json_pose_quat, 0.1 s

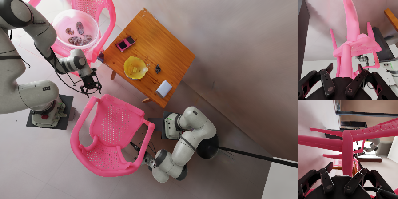R -237 -161 -163, 57 82 2, -5 1 100, 88. L 115 212 -44, -75 -49 -45, 45 -87 21, 88. Camera -58 155 1125, 18 -31 -93, 12 -93 34
{"right": {"position": [-0.237, -0.161, -0.163], "rotation": [0.229, 0.193, 0.672, 0.677], "gripper": 0.088}, "left": {"position": [0.115, 0.212, -0.044], "rotation": [0.208, 0.839, 0.147, -0.481], "gripper": 0.088}}

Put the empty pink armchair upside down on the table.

{"right": {"position": [-0.217, -0.131, -0.165], "rotation": [0.227, 0.194, 0.675, 0.675]}, "left": {"position": [0.092, 0.195, -0.061], "rotation": [0.209, 0.839, 0.148, -0.480]}}
